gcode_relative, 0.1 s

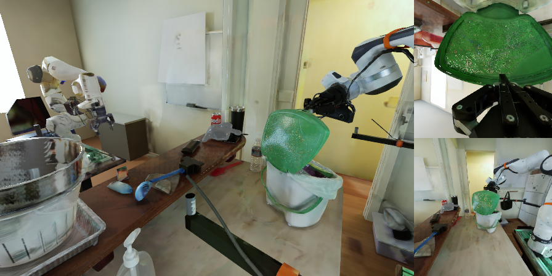R 467 -181 415, 43 83 -35, -89 46 -1, 0. Camera 259 590 580, 61 -72 -34, -76 -65 0

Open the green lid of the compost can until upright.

G91 G1 X1.4 Y2.7 Z1.2
